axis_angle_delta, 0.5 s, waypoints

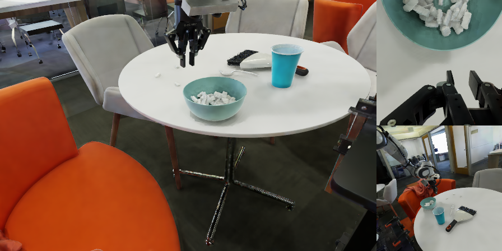R 648 119 120, 7 5 -100, 29 96 7, 27. Camera 175 601 372, 58 -57 -58, -73 -68 -7

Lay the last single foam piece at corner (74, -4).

position: -5.0 0.2 -2.3; rotation: -0.31 0.54 0.78 2.6; gripper: 2.7
